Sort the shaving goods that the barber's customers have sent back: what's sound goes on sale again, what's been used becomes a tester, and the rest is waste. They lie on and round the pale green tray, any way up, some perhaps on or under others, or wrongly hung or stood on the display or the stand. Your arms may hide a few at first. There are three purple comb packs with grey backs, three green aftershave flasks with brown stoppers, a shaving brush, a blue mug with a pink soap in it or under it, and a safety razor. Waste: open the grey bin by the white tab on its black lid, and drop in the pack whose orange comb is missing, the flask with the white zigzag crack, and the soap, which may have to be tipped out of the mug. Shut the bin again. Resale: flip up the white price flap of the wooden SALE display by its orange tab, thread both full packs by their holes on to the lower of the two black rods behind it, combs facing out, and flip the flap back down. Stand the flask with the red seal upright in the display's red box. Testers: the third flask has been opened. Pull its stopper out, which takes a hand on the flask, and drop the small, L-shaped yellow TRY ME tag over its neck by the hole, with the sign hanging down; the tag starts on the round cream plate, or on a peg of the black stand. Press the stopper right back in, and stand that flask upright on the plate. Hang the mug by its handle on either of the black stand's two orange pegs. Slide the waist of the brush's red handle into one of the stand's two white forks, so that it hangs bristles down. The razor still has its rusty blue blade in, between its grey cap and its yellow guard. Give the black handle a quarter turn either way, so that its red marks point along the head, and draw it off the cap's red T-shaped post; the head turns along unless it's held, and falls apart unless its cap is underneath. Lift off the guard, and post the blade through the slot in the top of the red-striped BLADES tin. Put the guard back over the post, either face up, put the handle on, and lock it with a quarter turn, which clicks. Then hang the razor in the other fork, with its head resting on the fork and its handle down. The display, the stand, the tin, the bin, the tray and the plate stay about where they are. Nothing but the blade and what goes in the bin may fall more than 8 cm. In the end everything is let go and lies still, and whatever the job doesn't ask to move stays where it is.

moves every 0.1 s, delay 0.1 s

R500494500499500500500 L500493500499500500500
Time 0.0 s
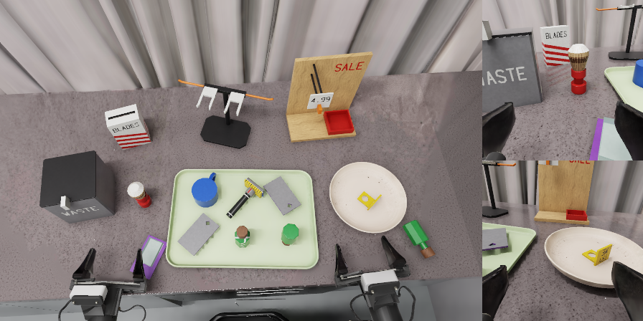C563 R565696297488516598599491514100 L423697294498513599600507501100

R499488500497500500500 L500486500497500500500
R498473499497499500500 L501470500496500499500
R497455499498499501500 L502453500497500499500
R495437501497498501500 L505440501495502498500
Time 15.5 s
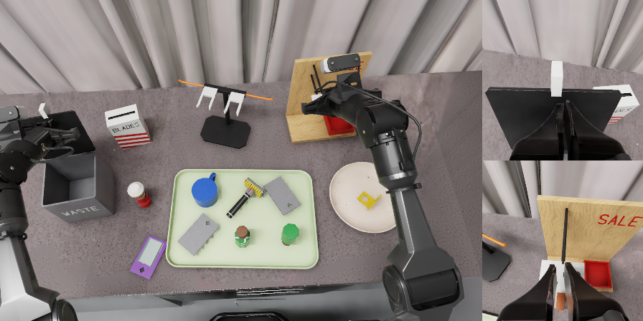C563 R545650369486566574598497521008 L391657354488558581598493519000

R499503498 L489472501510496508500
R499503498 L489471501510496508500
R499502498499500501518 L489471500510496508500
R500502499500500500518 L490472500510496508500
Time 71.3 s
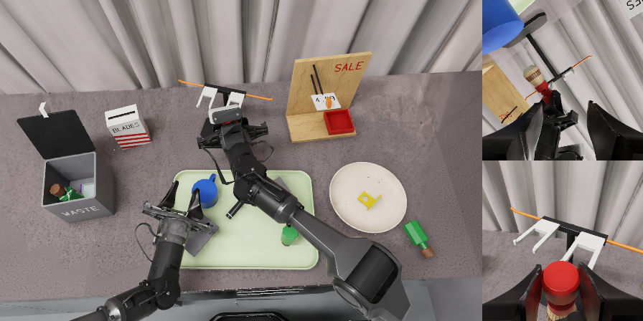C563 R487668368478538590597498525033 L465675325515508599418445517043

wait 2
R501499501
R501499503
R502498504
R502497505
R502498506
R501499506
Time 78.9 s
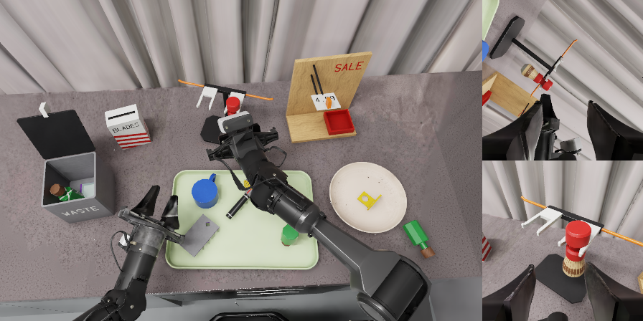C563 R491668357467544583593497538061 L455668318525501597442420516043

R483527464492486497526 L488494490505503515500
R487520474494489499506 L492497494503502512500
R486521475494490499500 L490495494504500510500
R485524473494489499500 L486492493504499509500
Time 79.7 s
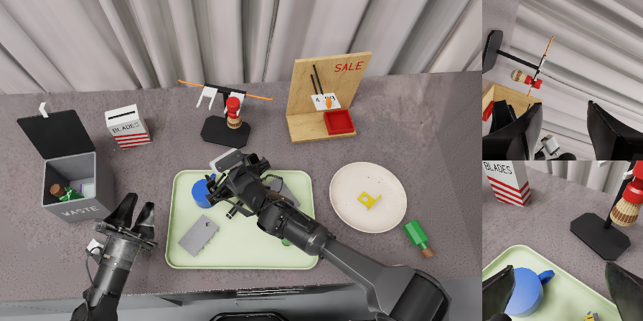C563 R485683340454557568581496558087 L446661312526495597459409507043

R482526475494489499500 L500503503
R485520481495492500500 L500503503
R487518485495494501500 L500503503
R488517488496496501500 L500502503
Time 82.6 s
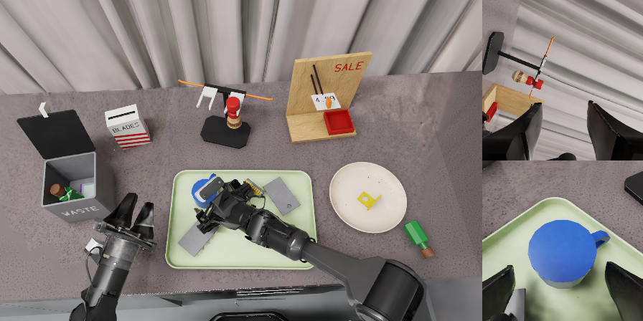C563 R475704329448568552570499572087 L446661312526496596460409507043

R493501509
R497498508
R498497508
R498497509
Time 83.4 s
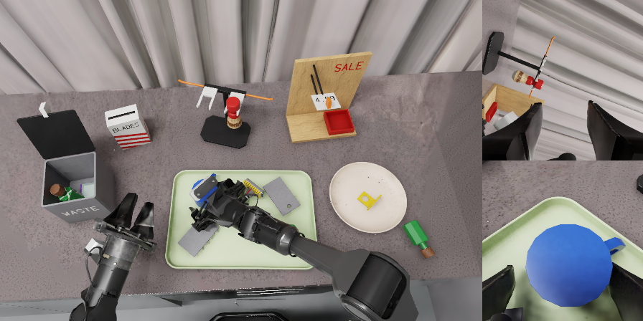C563 R471709331447568551569499573087 L446661312526496596460409507043

R502492506
R502491506
R502492506501501501467
R502492506501501501467
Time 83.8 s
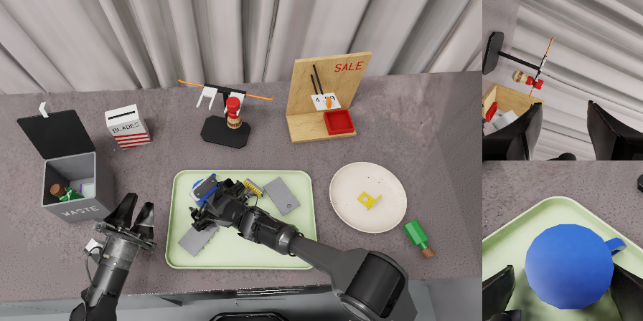C563 R471708332447568551569500572074 L446661312526496596460409507043

R502493504501501500481
R501495502501500500490
R501497501501500500490
R501497500501500500490
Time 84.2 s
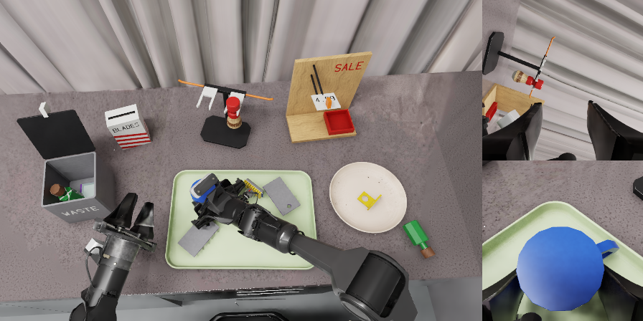C563 R471708332447567552569500572066 L446661312526496596460409507043

R501497500
R500498500
hold
hold
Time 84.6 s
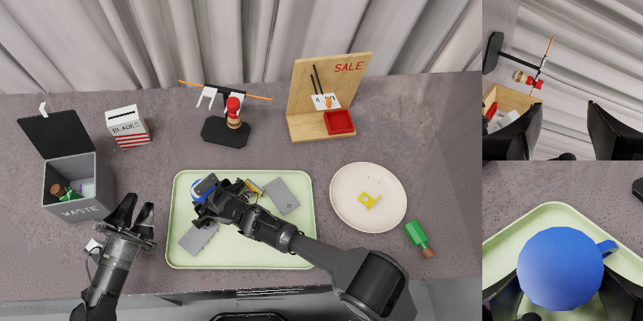C563 R471708333447567552569499572066 L446661312526496596460409507043

hold
hold
R501489498
R503479497499499499490
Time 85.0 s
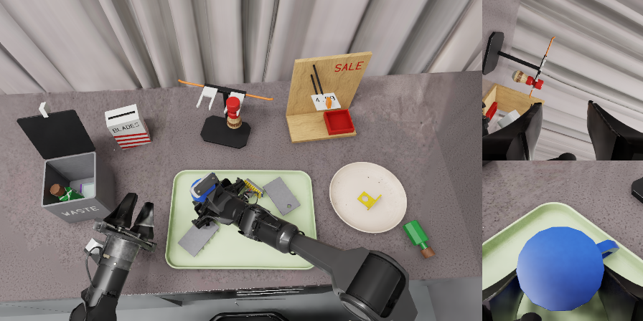C563 R471707333447567552570499572066 L446661312526496596460409507043

R504466501503497500490
R503457506507496501490
R512463517513496500490
R520472525517496498490
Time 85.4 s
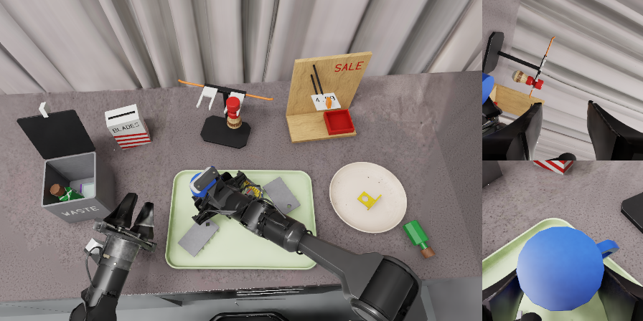C563 R473697334446565553567495574066 L446661312526496596460409507043

R520482524515497498490
R522487525516497497490
R524487526518496495490
R521488523517497496490
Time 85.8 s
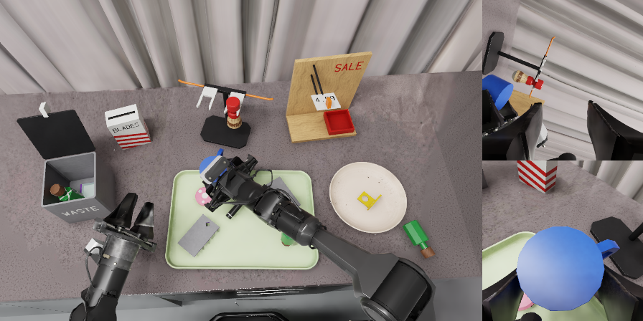C563 R480690342446557561565482574066 L446661312526496596460409507043

R519488519516497496490
R517487515514497497490
R518487515514497497490
R519487515514497497490
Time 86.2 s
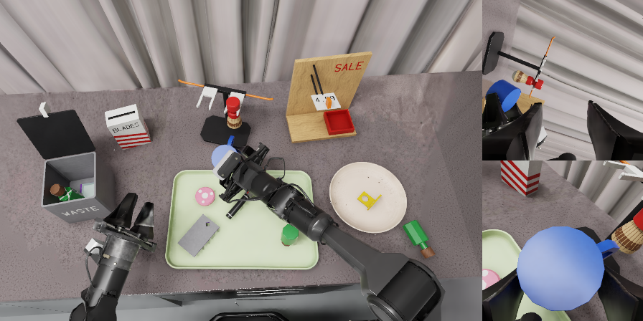C563 R487687349447550568561467572066 L446661312526496596460409507043

R526489516516497496490
R532491517518497496490
R529493515517497496490
R530493515519498496490
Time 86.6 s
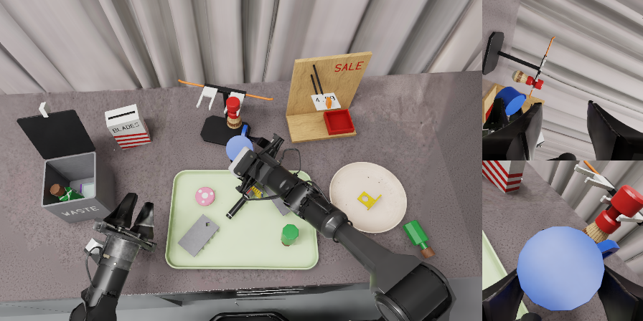C563 R499684355448540576557450565066 L446661312526496596460409507043

R532492514521498495490
R526492512517499497490
R529492514518500498490
R531491516521501498490
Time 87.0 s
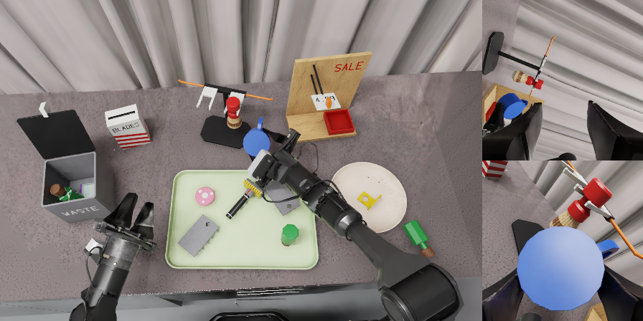C563 R507683359448530580551435557066 L446661312526496596460409507043

R534492521523501496490
R533496525523502496490
R528500528520503497490
R523502528518503498490
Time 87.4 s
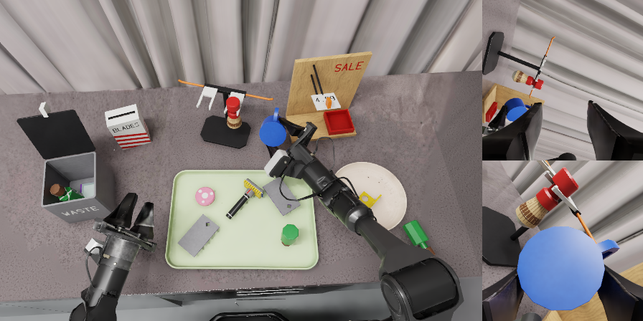C563 R518679366449513585546420539066 L446661312526496596460409507043

R514501520512502500490
R512497520510502501490
R512495520510502502490
R510495516508502503490
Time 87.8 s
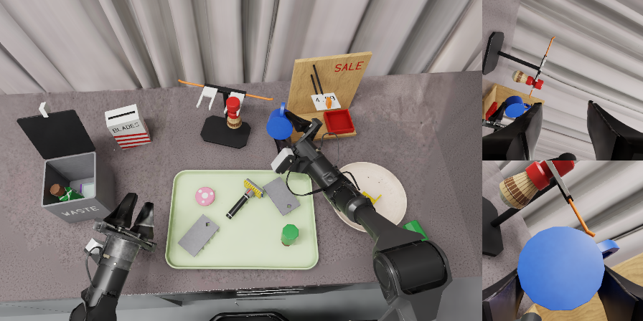C563 R522681372450505587542414529066 L446661312526496596460409507043

R508497515507503503490
R506497514506503503490
R505496512506503503490
R502496509504502504490
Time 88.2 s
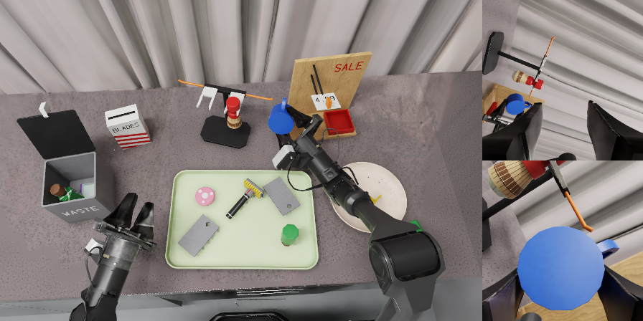C563 R523682376451501587540412524066 L446661312526496596460409507043

R500495507503502505490
R497495506503501505490
R494495505502501505490
R493496504502501505490
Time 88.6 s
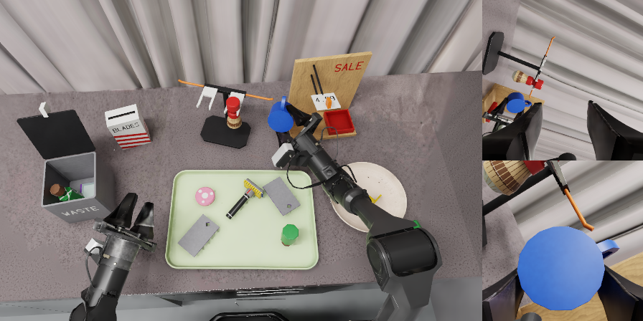C563 R522682377451500587540411523066 L446661312526496596460409507043

R494496504502501505490
R498497504502502505490
R500497504501502505490
R502496504501502505490
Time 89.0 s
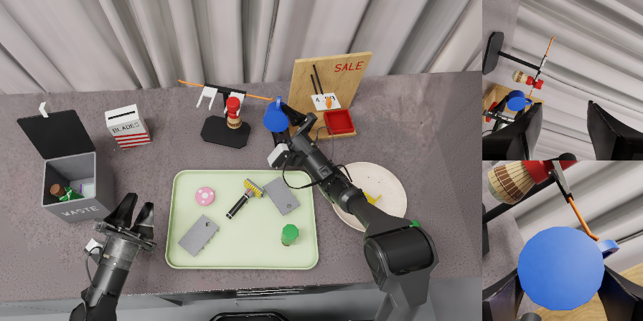C563 R520682377450499587540411522066 L446661312526496596460409507043

R502496504502502505490
R502497503501502505490
R501496502501501504490
R500496501502500503490
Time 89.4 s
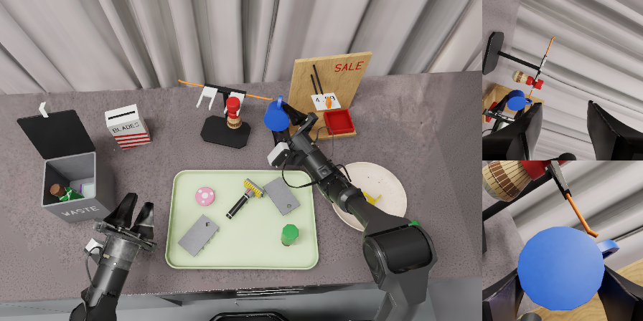C563 R520682378452499588542412522066 L446661312526496596460409507043

R500496500
R499498500
hold
hold
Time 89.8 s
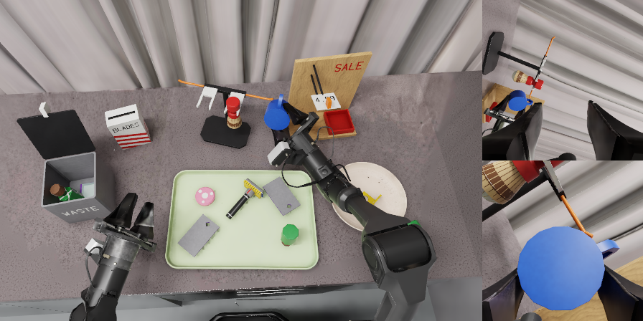C563 R520681378452496587544413520066 L446661312526496596460409507043

hold
R499499501
R498497502
R499497501
hold
R497503502
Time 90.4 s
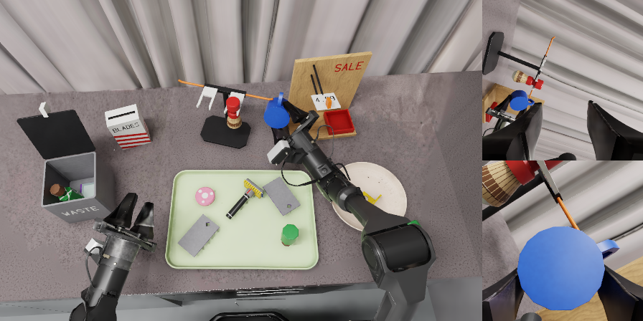C563 R520680379452495587545413520066 L446661312526496596460409507043

R494504503
R491504504
R490505504
R490505504
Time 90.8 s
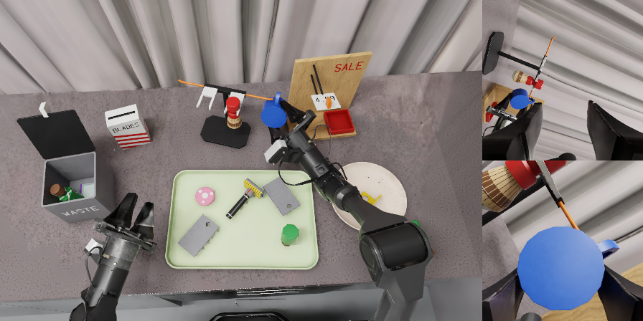C563 R518680379451494587546413520066 L446661312526496596460409507043

R491506504
R492507504
R492507504
R492505504
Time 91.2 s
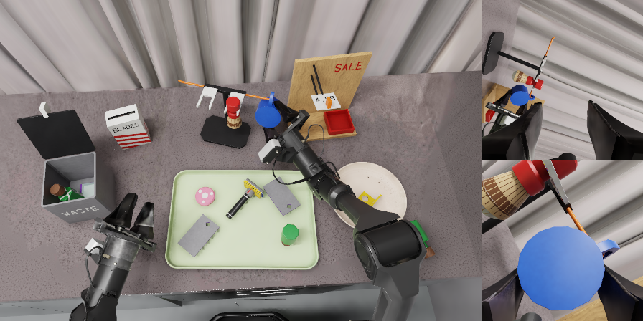C563 R514681381451495587546413520066 L446661312526496596460409507043

R492503503
R493502502
R493501502
R493501502
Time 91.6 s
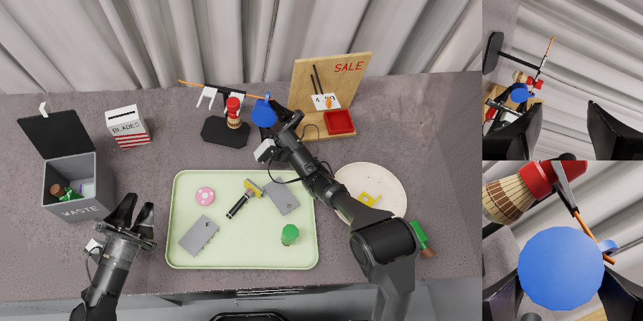C563 R511682381452495587546413520066 L446661312526496596460409507043

R493501502
R495501501
R497501500
R499501500
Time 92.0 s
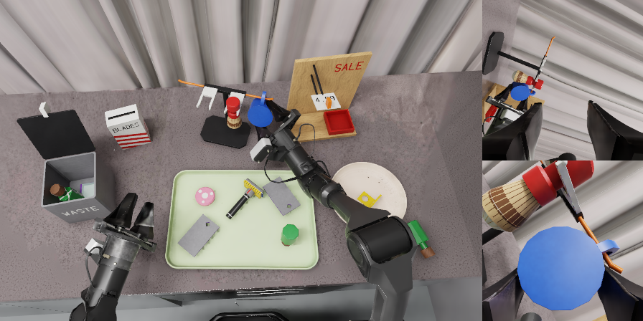C563 R509682382452495587546413520066 L446661312526496596460409507043

hold
hold
hold
hold
